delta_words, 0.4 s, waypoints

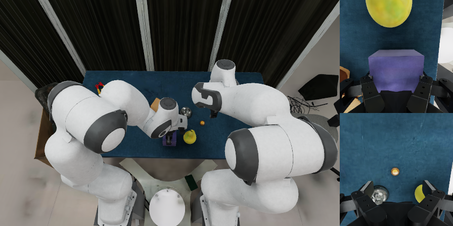R 206 911 561, 0 100 0, -2 0 -100, 85. L -11 1032 462, 0 100 0, -4 0 -100, 60. Camera 1090, -1 86 51, 100 1 0

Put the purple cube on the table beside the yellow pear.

R right 0 close 1 L right 2 down 6 away 5 ccw 1 close 40
